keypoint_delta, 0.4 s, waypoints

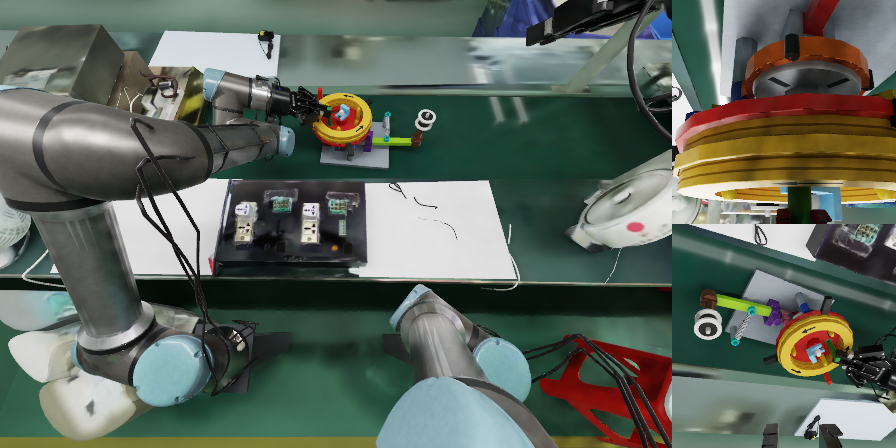R 285 221 372, -40 75 53, -90 -20 -40, 26. L -28 567 593, 92 38 11, -13 1 99, 14. Camera 753, 0 93 38, 100 0 0

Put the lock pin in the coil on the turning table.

R500500500496500498504501502 L500507501502500486498500513
